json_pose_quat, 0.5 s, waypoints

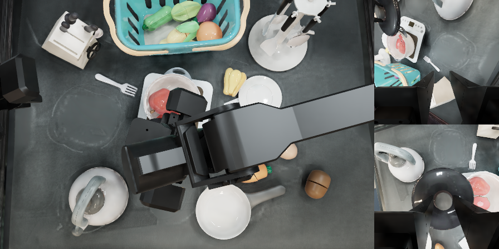R -82 55 151, 8 42 -91, 95 -31 -6, 29. L 11 270 183, 2 -42 -91, -17 89 -42, 25. Camera -110 9 706, 12 -1 -99, -6 -100 0
{"right": {"position": [-0.082, 0.055, 0.151], "rotation": [0.151, -0.793, -0.569, -0.157], "gripper": 0.029}, "left": {"position": [0.011, 0.270, 0.183], "rotation": [0.006, 0.085, -0.973, 0.214], "gripper": 0.025}}

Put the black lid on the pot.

{"right": {"position": [0.015, 0.030, 0.138], "rotation": [0.085, -0.863, -0.475, -0.147], "gripper": 0.024}}
